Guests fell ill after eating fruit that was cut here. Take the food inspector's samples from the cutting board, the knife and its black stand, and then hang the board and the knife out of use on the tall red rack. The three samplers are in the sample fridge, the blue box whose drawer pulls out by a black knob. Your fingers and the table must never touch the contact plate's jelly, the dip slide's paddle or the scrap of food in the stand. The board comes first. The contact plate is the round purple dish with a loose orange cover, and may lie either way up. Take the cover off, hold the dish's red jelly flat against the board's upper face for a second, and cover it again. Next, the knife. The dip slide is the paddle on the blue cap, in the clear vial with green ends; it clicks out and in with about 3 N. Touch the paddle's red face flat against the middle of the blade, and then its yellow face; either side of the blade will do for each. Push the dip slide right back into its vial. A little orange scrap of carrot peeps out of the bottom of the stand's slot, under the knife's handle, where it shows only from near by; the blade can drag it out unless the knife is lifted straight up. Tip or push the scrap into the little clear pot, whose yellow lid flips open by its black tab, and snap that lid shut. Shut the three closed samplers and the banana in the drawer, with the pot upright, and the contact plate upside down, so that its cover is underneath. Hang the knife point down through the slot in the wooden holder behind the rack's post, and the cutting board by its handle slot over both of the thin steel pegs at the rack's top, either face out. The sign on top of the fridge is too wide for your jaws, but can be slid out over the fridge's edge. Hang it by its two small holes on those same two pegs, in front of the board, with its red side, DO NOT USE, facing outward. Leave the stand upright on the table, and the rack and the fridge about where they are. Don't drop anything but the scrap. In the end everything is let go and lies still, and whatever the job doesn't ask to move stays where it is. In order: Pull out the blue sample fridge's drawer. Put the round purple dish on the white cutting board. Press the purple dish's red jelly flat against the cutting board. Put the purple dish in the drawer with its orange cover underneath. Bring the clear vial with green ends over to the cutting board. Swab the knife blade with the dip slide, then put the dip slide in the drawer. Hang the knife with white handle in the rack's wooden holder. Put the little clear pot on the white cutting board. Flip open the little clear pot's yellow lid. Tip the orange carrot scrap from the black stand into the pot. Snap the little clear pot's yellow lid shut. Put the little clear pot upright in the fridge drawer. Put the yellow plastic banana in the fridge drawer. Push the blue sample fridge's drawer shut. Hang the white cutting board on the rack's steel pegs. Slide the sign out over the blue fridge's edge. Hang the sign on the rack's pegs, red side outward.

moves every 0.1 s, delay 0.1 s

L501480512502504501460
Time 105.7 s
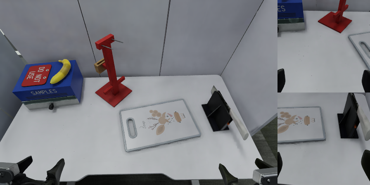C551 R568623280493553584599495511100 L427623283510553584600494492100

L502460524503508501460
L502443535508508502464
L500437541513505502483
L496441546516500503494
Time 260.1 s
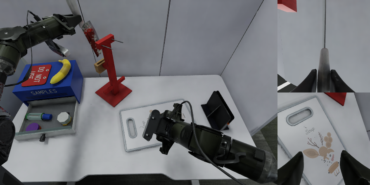C551 R512622312472574561533448579044 L441567390558506581419500558017

L504504510
L503504508
L501504506
L499504504
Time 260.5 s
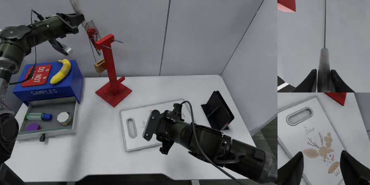C551 R512622312472574561533448579044 L443568392558507581419500559017

L499503504
L499503503
L498503503
L499503503
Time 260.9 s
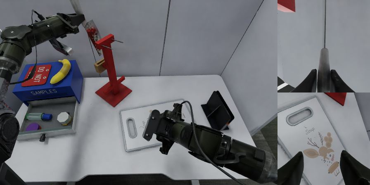C551 R512622312472574561533448579044 L443568392558507581419501558017

L499502502
hold
hold
hold
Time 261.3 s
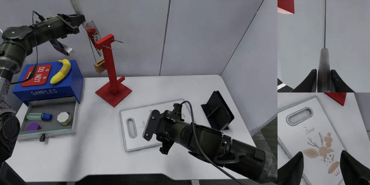C551 R512622312472574561533448579044 L443569393558507581419502558017

hold
L500504500499500501490
L500508500
L500511500498499501490
L500510500
L500508499499500501490
L501506498499500502490
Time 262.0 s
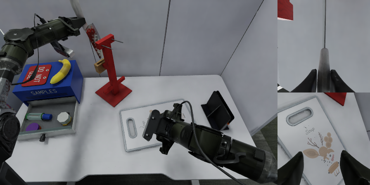C551 R512622312472574561533448579044 L442572393557509582418503557017

L502508497
L502508497499501502490
L502505497
L502501497
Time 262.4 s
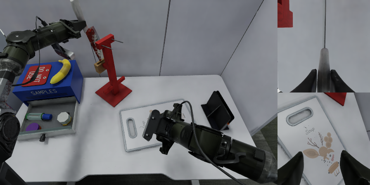C551 R512622312472574561533448579044 L442574393557511582418503557017

L502500497
L502500497
L502500497
L502500497
L502500497
L502499497
L502498497
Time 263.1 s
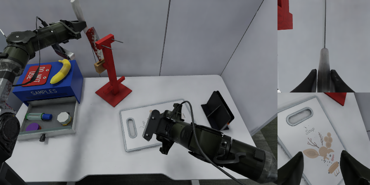C551 R512622312472574561533448579044 L442575393557511581418502557017

L502498498
L501499499
hold
hold
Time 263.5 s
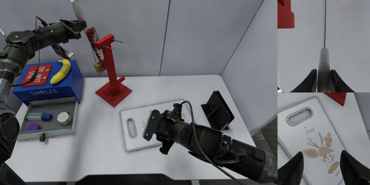C551 R512622312472574561533448579044 L442574393557511581418502558017

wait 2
L499501501
L498502502
L499506502499500501490
L499510503
L499512504
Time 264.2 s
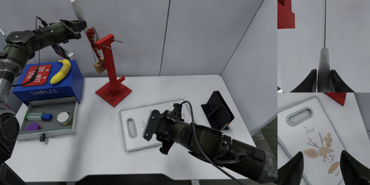C551 R512622312472574561533448579044 L442575392558511581419502558017

L500514504498499501490
L500512504
L500511505
L500512505498499501490
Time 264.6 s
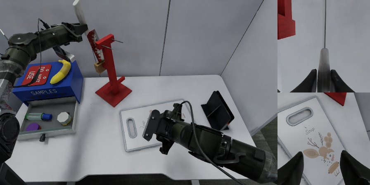C551 R512622312472574561533448579044 L443578393558513581419500558017

L500511505
L499509505
L499509505
L499508505
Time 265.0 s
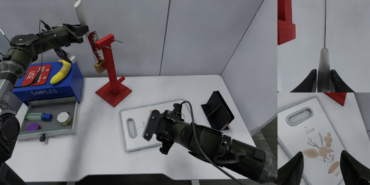C551 R512622312472574561533448579044 L443579393558514580419500558017

L499507505
L499507505
L499507504
L498506504
L498504502
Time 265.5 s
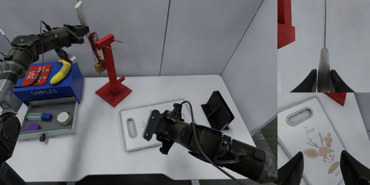C551 R512622312472574561533448579044 L443580393558515580419501558017

L498501501
L499500501
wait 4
L502512502498500501490
L504525505496500503490
L506536507494500504490
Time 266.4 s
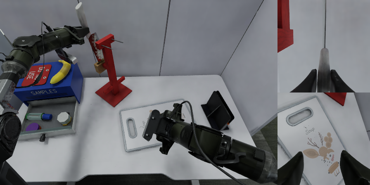C551 R512622312472574561533448579044 L443583394557516581418502557017

L507542508494500505490
L506543507495500505490
L506542506496501505490
L505541505497501504490
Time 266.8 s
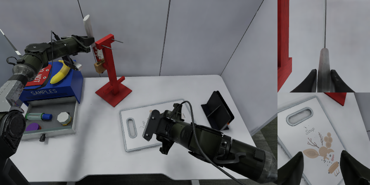C551 R512622312472574561533448579044 L445595396556524580418502557017

L504537503497501503490
L503526502
L502521501
L502518501500500502490
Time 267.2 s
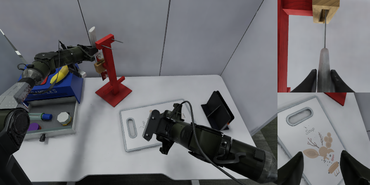C551 R512622312472574561533448579044 L446607397555528578418502557017

L502515500
L502514500
L501512500
L501511500
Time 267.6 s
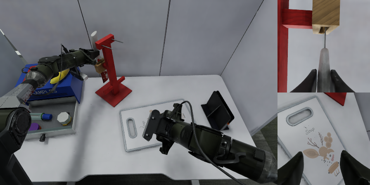C551 R512622312472574561533448579044 L446612398554529579418501557017

L501511500500501501490
L501509500
L500509500
L500510500
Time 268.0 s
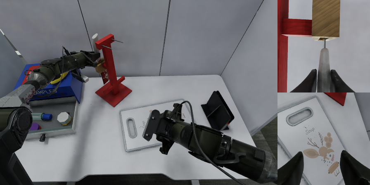C551 R512622312472574561533448579044 L446614398554530578418500557017

L500509500
L500506500
L499504500
L499502499500500500530
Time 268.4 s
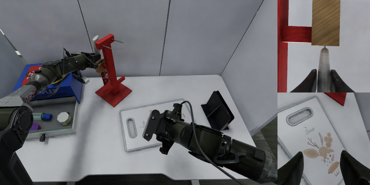C551 R512622312472574561533448579044 L446616398554530578418500557017

L499502499500500500530
L499502499500500500523
L500502499500501501505
L500503499
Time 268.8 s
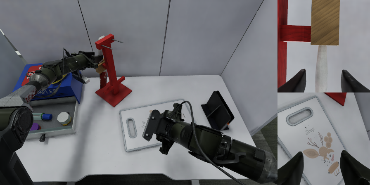C551 R512622312472574561533448579044 L446616398554529579417500556045

L500502499
L501502499
L501502499
L501502499
L501502499
L501501499
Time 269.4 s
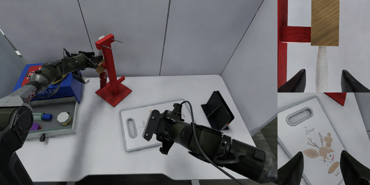C551 R512622312472574561533448579044 L446616398554530579418500557045

hold
hold
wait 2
L492497488500500501500
L484494476500501502500
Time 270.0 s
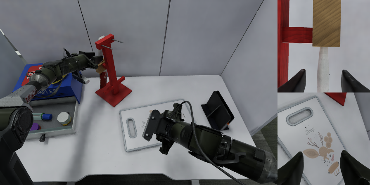C551 R512622312472574561533448579044 L446617397555530578418500558045

L477489467502501503500
L482487475503501503500
L486492480505503510500
L487499483507505516500
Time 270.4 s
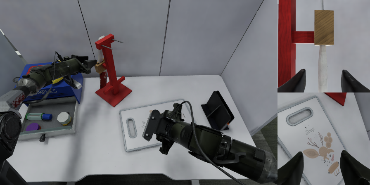C551 R512622312472574561533448579044 L440615389554532578419496558045

L488504483508507521500
L487506485509508522500
L488506487509508523500
L489507487509509523500
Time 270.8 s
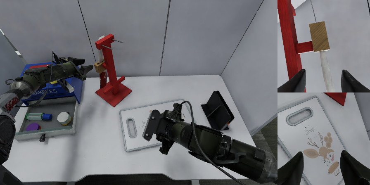C551 R512622312472574561533448579044 L436618384553538575428474564045

L489507487509510523500
L489507487509510523500
L489507487509510523500
L489507487509510523500
